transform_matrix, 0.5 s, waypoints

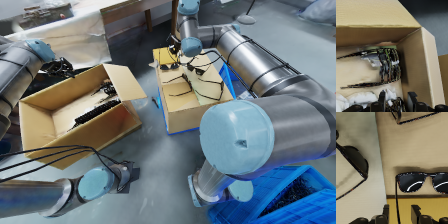R 709 -65 671, 42 2 -91, -17 98 -5, 34. L 550 568 652, 34 -32 -89, 35 -83 43, 35. Camera 69 -3 1108, 45 1 -89, 1 -100 0
right matrix: -0.890 -0.172 0.422 0.709 -0.179 0.984 0.024 -0.065 -0.419 -0.055 -0.906 0.671; gripper: 0.034
left matrix: 0.872 0.354 0.337 0.550 0.460 -0.828 -0.319 0.568 0.166 0.434 -0.886 0.652; gripper: 0.035

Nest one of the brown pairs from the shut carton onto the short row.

right matrix: -0.889 -0.173 0.425 0.709 -0.181 0.983 0.023 -0.066 -0.422 -0.056 -0.905 0.669; gripper: 0.031
left matrix: 0.872 0.355 0.337 0.549 0.460 -0.828 -0.320 0.568 0.166 0.434 -0.885 0.653; gripper: 0.034
